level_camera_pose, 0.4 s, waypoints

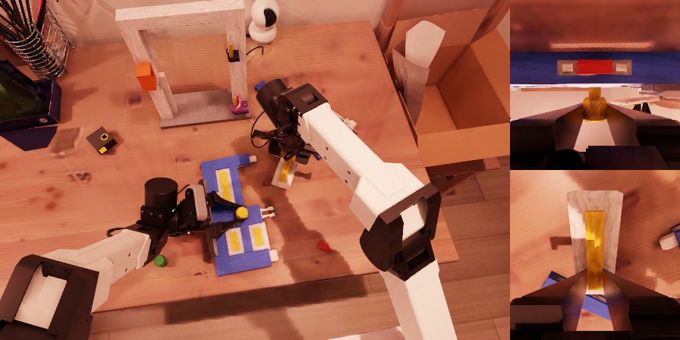R 86 691 341, 7 99 13, -94 3 34, 16. L -29 709 206, 92 34 19, -20 -1 98, 26. Camera 752, 0 91 40, 100 0 0
R522673335507599513406503534016 L493677301592534519480499598026

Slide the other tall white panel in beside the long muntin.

R514672332501599516400500503000 L492681301590539521476502597000
